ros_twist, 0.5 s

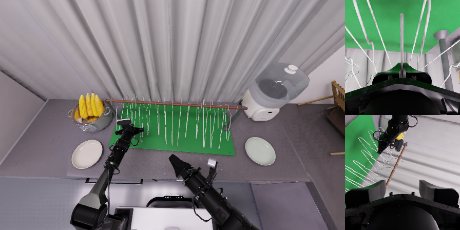R 237 -21 418, 73 64 -24, 1 33 94, 60. L 500 255 175, 79 10 -61, -13 99 0, 2. Camera 150 -9 865, 53 0 -85, 0 -100 0

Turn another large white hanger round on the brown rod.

right_twist: {linear: {x: 0.000, y: 0.000, z: 0.000}, angular: {x: 0.00, y: 0.00, z: 0.00}}
right_gripper: {position: 0.060}
left_twist: {linear: {x: 0.032, y: -0.005, z: 0.040}, angular: {x: -0.03, y: 0.15, z: 0.04}}
left_gripper: {position: 0.000}
